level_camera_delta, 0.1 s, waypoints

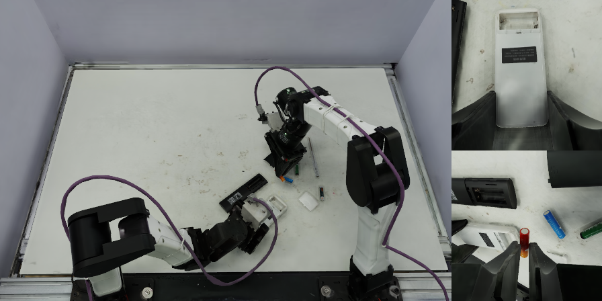R 151 885 468, -31 94 -12, 83 33 45, 8. L 76 928 324, 66 47 59, 67 0 -75, 54. Camera 947, 0 86 51, 100 0 0

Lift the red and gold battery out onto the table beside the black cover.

R522509530501520485492 L482523492496502512467
